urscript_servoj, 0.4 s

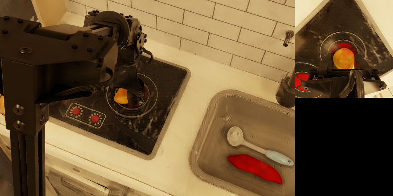R joints 10 29 15 2 45 -134, 330 57 24, -2 -1 -100, -61 -80 2, 38. Camera 8 -126 632, 46 21 -86, 42 -91 0
servoj([0.1746, 0.5082, 0.2698, 0.0269, 0.7925, -2.3448])
rq_move(66)

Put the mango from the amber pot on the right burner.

servoj([0.1608, 0.5226, 0.2523, 0.0247, 0.7754, -2.3430])
rq_move(5)
